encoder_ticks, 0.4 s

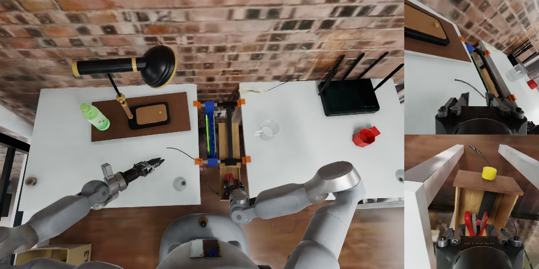R joints -3 52 -100 116 -76 -19 -66, 321 -145 -72, 49 1 -87, -9 100 -4, 38. L joints 15 -12 76 -100 -105 -7 29, 408 181 71, 50 -77 -39, -38 -61 70, 32. Camera 168 5 1148, 31 -1 -95, -4 -100 0
2012,2641,909,3371,1180,1827,1302,38,2223,1916,2912,905,852,1974,2379,32

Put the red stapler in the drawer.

2007,2646,907,3369,1171,1820,1297,50,2223,1916,2912,905,852,1974,2379,33
